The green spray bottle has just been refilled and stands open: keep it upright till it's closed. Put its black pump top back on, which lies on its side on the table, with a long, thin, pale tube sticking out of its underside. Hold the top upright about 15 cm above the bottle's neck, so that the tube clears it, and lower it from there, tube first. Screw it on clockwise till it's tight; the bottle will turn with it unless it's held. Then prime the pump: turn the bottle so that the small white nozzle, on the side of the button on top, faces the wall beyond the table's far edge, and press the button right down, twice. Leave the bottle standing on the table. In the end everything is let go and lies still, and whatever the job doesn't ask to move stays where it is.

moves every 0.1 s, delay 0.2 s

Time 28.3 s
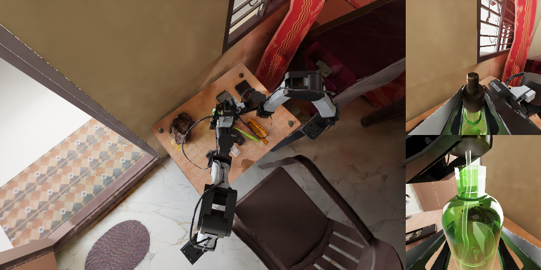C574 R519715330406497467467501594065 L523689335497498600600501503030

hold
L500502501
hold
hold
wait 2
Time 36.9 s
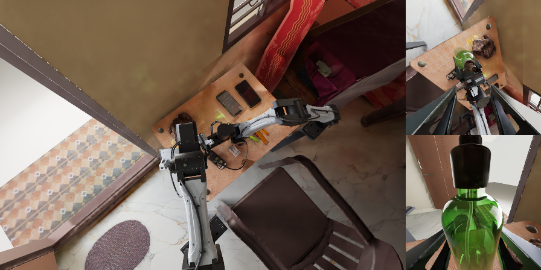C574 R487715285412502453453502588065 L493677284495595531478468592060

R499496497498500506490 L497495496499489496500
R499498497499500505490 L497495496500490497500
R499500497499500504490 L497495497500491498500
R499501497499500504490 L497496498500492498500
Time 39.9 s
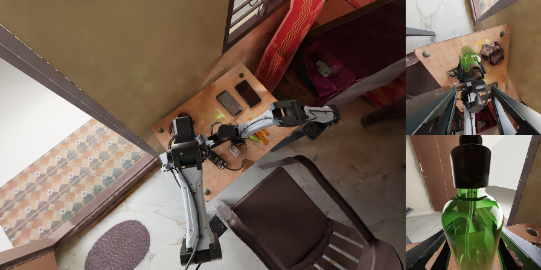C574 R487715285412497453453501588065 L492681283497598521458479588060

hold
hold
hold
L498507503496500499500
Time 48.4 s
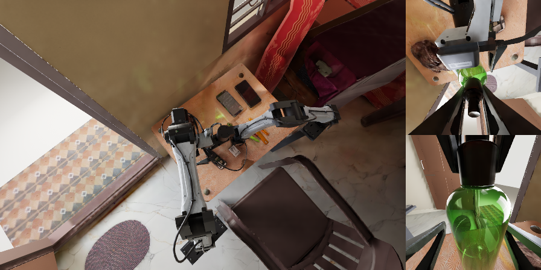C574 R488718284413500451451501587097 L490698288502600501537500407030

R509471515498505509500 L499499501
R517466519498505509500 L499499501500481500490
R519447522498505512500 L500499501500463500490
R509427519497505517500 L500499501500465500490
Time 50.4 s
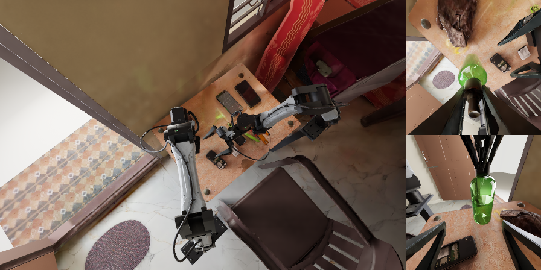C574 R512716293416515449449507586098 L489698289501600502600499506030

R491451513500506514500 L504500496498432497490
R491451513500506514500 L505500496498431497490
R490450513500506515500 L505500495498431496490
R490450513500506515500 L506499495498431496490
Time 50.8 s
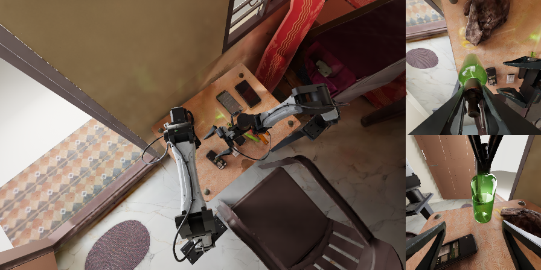C574 R513716293416517448449508586098 L488698289500600502578499562030

R490449513500506515500 L506500496498431496490
R490450513500506515500 L507500496498431496490
R490450513500506515500 L508500496499449496490
R490449513500506515500 L508500496499468496490
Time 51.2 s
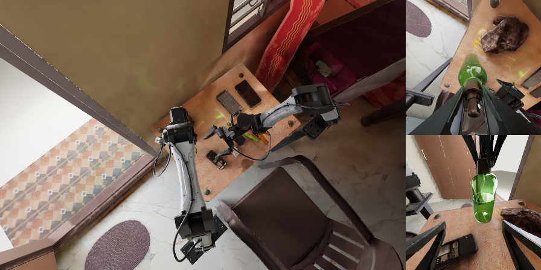C574 R513717293416517448449507586098 L488698288499600502526498597030

R490449513500506515500 L508500497499483496520
R490449513500506515500 L508500497499490496520
R490449513499506515500 L509500497499494496518
R490449513499506515500 L507500497499496498500
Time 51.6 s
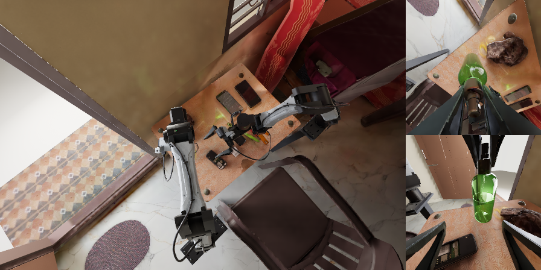C574 R513717293416517448449507586098 L488698288500600501495499600040

R491452512499506514500 L506500497499497498500
R492456511499505513500 L506500497499497498500
R492458510500505513500 L506499497499497498500
R492458510500505513500 L506500497499498498500
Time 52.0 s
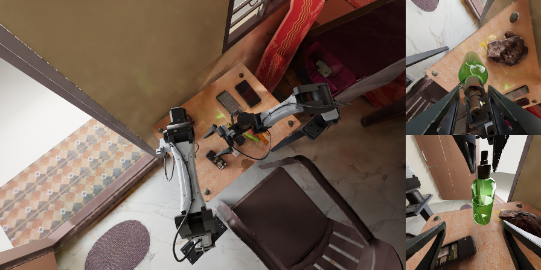C574 R512714294415516449449506586098 L488698288501600502492498600049

R492458510499505513500 L506493497501498499500
R492458510499505512500 L506487498503498500500
R492458510499505512500 L505479498505499500500
R492458510499505512500 L505472498507499501500
R492459509499505512500 L505473498507499501500
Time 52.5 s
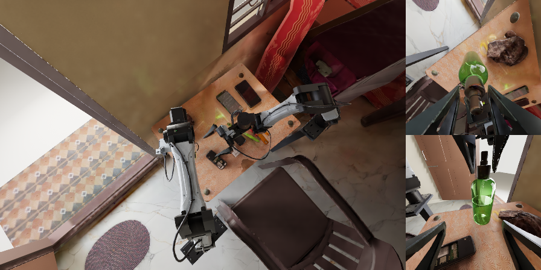C574 R512714294415515449449506586098 L488698288501600502491499600049

R492459509499505512500 L506471497507499501486
R493463508499505511500 L506471496507499502486
R493470507499504510500 L505472496507499502492
R494473507500504509500 L505474495506499502500
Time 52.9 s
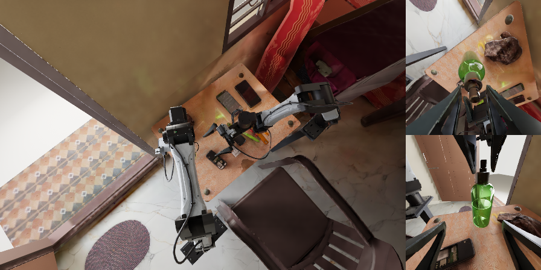C574 R512711294415513449449505586098 L488694289501600505491495600040

R494474507500504508500 L504475496506499502500
R494474507500504508500 L504476496506499502500
R494474507499504508500 L504476496506499502500
R494475507499504508500 L504476496505499502500
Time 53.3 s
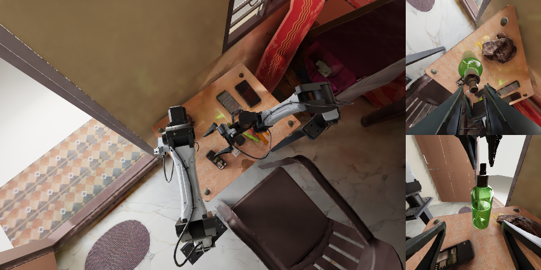C574 R512710294415512449450504586098 L488690289500600508491492599036

R494474507500504508500 L504478496505499502464
R494474507500504508500 L504481496504499502464
R494474507499504508500 L504485495503499501487
R494475507499504508500 L504486495504499501500
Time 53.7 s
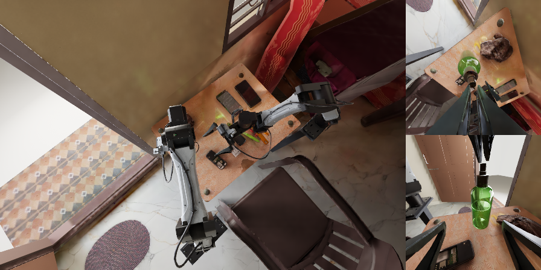C574 R512710294415512450450504586098 L488687289499600510491490599006

R494475507499504508500 L504486496504499501500
R494474507499504508500 L504487496504499501500
R494475507499504508500 L504487496504499501500
R494475507499504508500 L504487496504499501500
R494475507499504508500 L504487496504499501500
R494475507499504508500 L504487496504499501500
R494475507499504508500 L504489497503499501500
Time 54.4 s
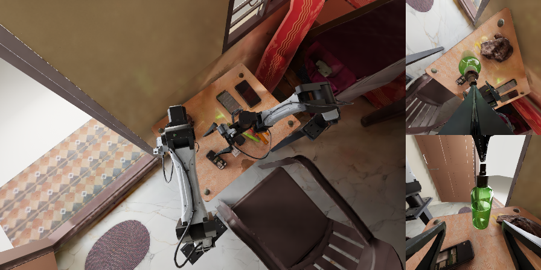C574 R512710294414512450450504586098 L488687289499600510491490599000

R495477506500503507500 L503494498
R496481504500502505500 L502500499
R497487501500501504500 L501503500
R497493500 L501503500
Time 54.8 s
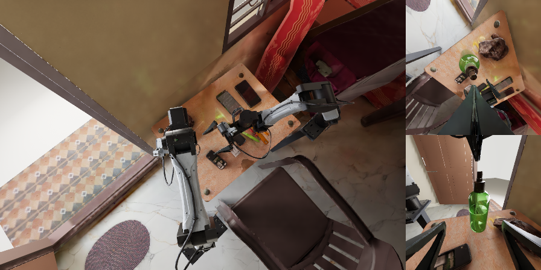C574 R511707296413508452452502588098 L489683288499599514491486599000

R498495500 L501503500
R498496499 L501503500
R498497499 L501503500
R498497499 L501503500
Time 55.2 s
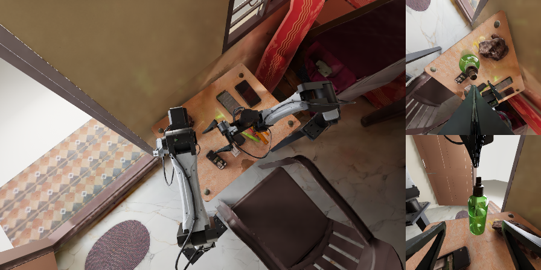C574 R511705296412506452452502588098 L489683288499599514491486599000

R498497499 L500502500
R498497499 L500503500
R498497499 L500503500
R498497499 L500502500
R499498499 L500502500
L500502501
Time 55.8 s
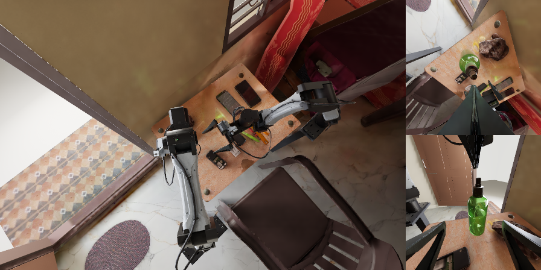C574 R510704296412506452452501588098 L489683288498599514491486599000

L500502501
L500502501
L500502501
L500502501
L500502501
L500502501
L495504504498499500500
L491507507497497500500
L491510507497498500500
L494513505496498499500
L495513502496499499500
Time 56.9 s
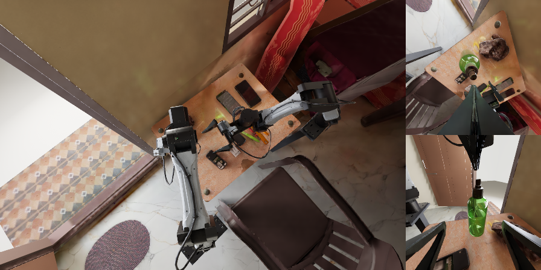C574 R510704296412505452452501588098 L489683288498599512490487599000

L495513501496499499500
L496517500495499499500
L496519499495499499500
L496518499495499499500
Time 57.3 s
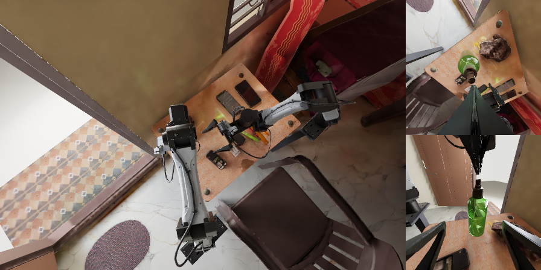C574 R510704296412505452452501588098 L489685289498599510490490599000

L496517500495499499500
L496516501496499499500
L496517500495499499500
L496517500495499499500
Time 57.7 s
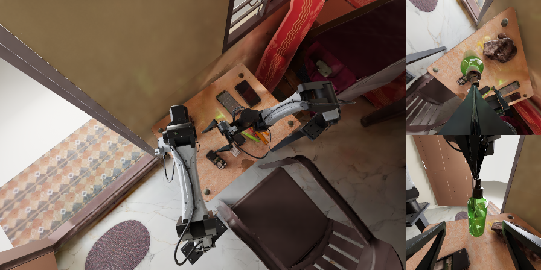C574 R510704296412505452452501588098 L489688288499600506490494599000

L496519499494499499500
L496522498493499498500
L496521498493499498500
L496520499494499498500
L496518499494499499500
L496518499494499499500
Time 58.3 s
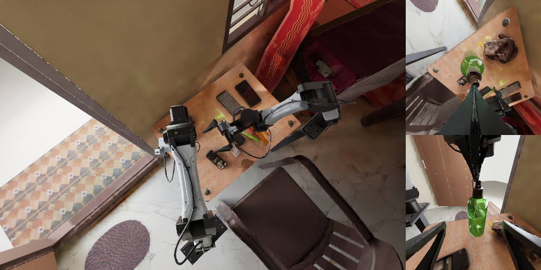C574 R510704296412505452452501588098 L489689288499600505490494599000

L496518499494499499500
L496518499494499499500
L496518499494499499500
L496518499494499499500
L496518499494499498500
L493507503499498499500
L491495508503498500500
L491486508506498501500
L491478507508498501500
L493480504507498501500
L495479502507499501500
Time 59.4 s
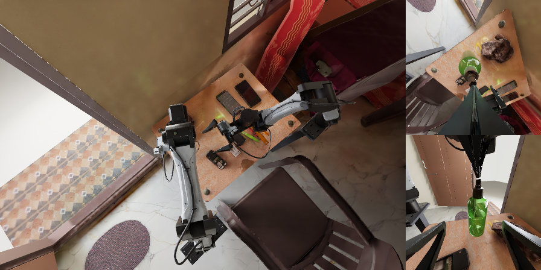C574 R510704296412505452452501588098 L488687289498600509489491599000

L496487499504499501500
L496493498502499500500
L496500498500499500500
L496505498498499499500
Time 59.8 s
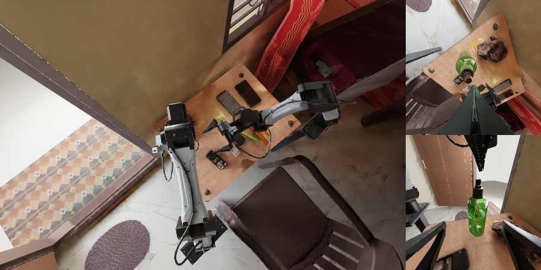C574 R510704296412505452452501588098 L488684290498599513489487599000

L496509498
L496512498497499499500
L496514499496499499500
L496512501497499499500
L496515500496499499500
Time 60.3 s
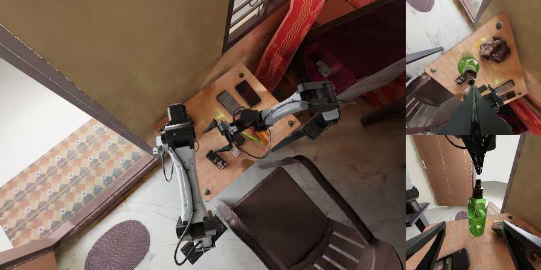C574 R510704296412505452452501588098 L488685289498599510489490599000

L496520500495499499500
L496519500495499499500
L496519501495499499500
L496517501496499499500
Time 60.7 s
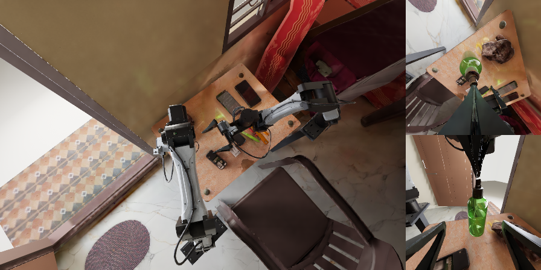C574 R510704296412505452452501588098 L488688288499600507489493599000

L496519500495499499500
L496520500494499498500
L496521499493499498500
L496522499493499498500
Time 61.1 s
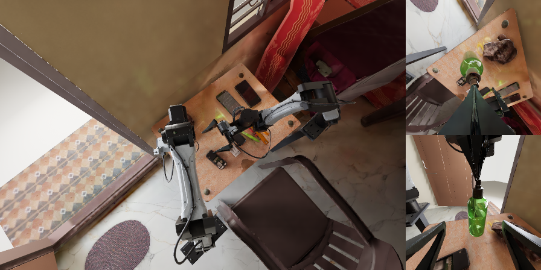C574 R510704296412505452452501588098 L488689288499600506489494599000

L496523498493499498500
L496523498493499498500
L496522498493499498500
L496522499493499498500
L496522498493499498500
L496522498493499498500
L496522498493499498500
L496522498493499498500
L496522498493499498500
L497516499495499499500
L497510500497499499500
L497502501500499500500
L498494501503499500500
L498485501506499501500
L498476501509500502500
L499472500512500502518
L499470500513500502518
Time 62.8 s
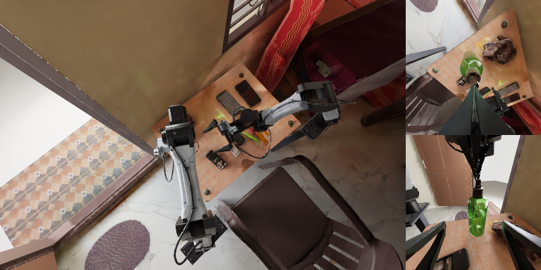C574 R510704296412505452452501588098 L488688288499600507489493599000

L499471498514500503531
L499475496513500502519
L499481495512500502528
L499483497511499502519
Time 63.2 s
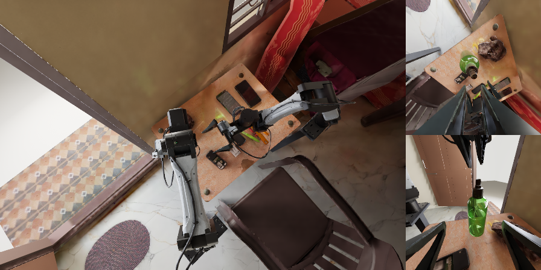C574 R510704296412505452452501588098 L488680286497598517489483598031

L499483498512500502528
L499481499513500502519
L498482499512500502529
L499482500512500502520
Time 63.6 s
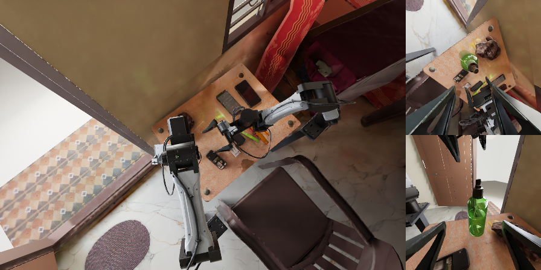C574 R510704296412505452452501588098 L489675283495596526489473596072

L498485501511500502516
L499487501510500502507
L498490503508500502500
L497492505506500501500
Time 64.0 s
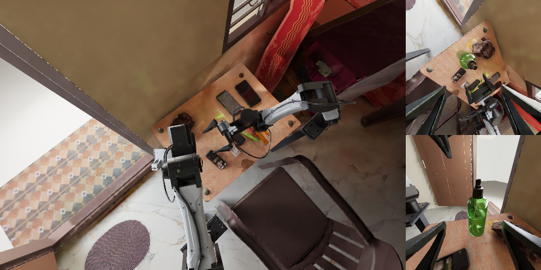C574 R510704296412505452452501588098 L489672281494594533490466594096

L496495507505499501500
L497496507504500501500
L497496507504500501500
L497496506504500501500
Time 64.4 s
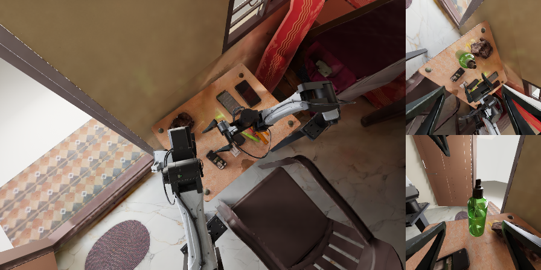C574 R510704296412505452452501588098 L490670280493593536490464593097

L497496506504500501500
L497496506504500501500
L496497506504500501500
L496497506504500501500
L497497505503500501500
L498497504
L498497503
L498497503
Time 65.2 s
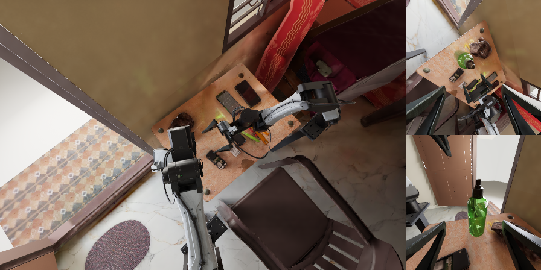C574 R510704296412505452452501588098 L489670281493593537490463592097

L498497503
L498497503
L498497503
L498497503
L499498502
L500498501
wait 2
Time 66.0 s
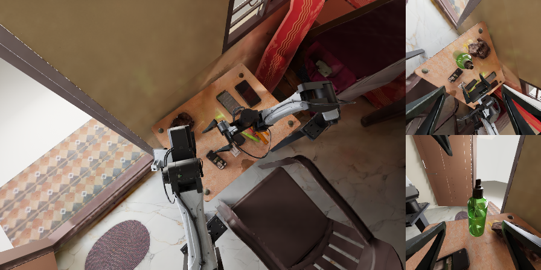C574 R510704296412505452452501588098 L489670282493592538490461592097

hold
hold
hold
hold
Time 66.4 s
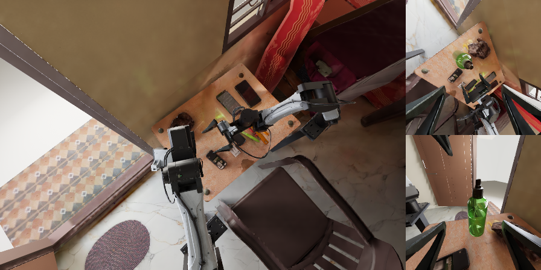C574 R510704296412505452452501588098 L489670282492592538490461592097

hold
hold
hold
hold
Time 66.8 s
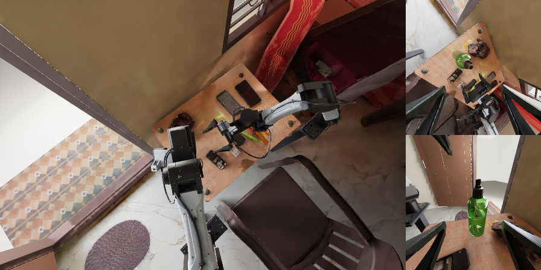C574 R510704296412505452452501588098 L489669282492592539490461591097

hold
hold
hold
hold
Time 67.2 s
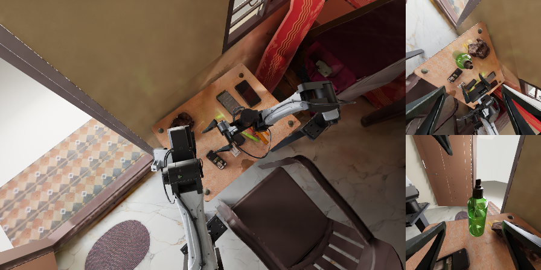C574 R510704296412505452452501588098 L489669282492592539490461591097

done
